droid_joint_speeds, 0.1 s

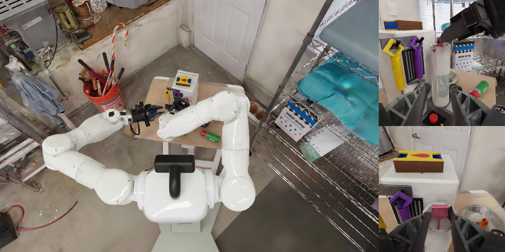R joints 31 -91 -37 -109 151 -40 -81, 489 -14 242, 86 -26 -44, -26 -96 6, 21. L joints -6 -23 41 -95 -81 -25 -38, 448 116 192, 34 -92 -18, -94 -34 0, 31. Camera -152 -43 1199, 45 0 -89, 2 -100 0

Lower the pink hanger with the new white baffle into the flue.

[0.00, 0.00, 0.00, 0.00, 0.00, 0.00, 0.00, 1.00, 0.00, 0.00, 0.00, 0.00, 0.00, 0.00, 0.00, 0.62]
